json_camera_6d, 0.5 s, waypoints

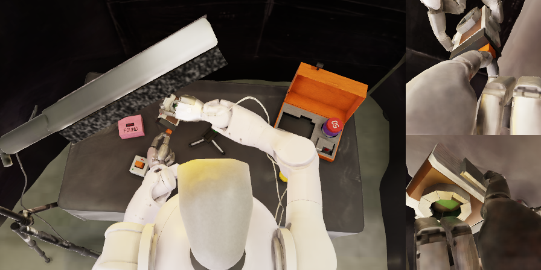R -108 -87 1250, -43 -8 90, 82 38 43, 78, tips -49 -60 200, -48 -154 197, -18 -80 97, 2 -80 89, 20 -86 80. L -140 -6 1246, 48 -84 24, -45 0 89, 0, tips -32 97 189, -32 103 189, -16 78 99, 5 79 94, 23 83 83. Camera 1272, -1 -34 -94
{"right": {"position": [-0.108, -0.087, 1.250], "rotation": [0.371, -0.924, 0.097, 0.821, 0.375, 0.430], "gripper": 0.078, "thumb": [-0.049, -0.060, 0.200], "index": [-0.048, -0.154, 0.197], "middle": [-0.018, -0.080, 0.097], "ring": [0.002, -0.080, 0.089], "little": [0.020, -0.086, 0.080]}, "left": {"position": [-0.140, -0.006, 1.246], "rotation": [0.752, 0.537, 0.383, -0.452, -0.003, 0.892], "gripper": 0.000, "thumb": [-0.032, 0.097, 0.189], "index": [-0.032, 0.103, 0.189], "middle": [-0.016, 0.078, 0.099], "ring": [0.005, 0.079, 0.094], "little": [0.023, 0.083, 0.083]}}

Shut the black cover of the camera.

{"right": {"position": [-0.108, -0.087, 1.252], "rotation": [0.371, -0.923, 0.098, 0.822, 0.376, 0.428], "gripper": 0.066, "thumb": [-0.049, -0.060, 0.200], "index": [-0.048, -0.154, 0.197], "middle": [-0.018, -0.080, 0.097], "ring": [0.002, -0.080, 0.089], "little": [0.020, -0.086, 0.080]}, "left": {"position": [-0.135, -0.009, 1.251], "rotation": [0.755, 0.530, 0.387, -0.458, 0.002, 0.889], "gripper": 0.000, "thumb": [-0.032, 0.097, 0.189], "index": [-0.032, 0.103, 0.189], "middle": [-0.016, 0.078, 0.099], "ring": [0.005, 0.079, 0.094], "little": [0.023, 0.083, 0.083]}}
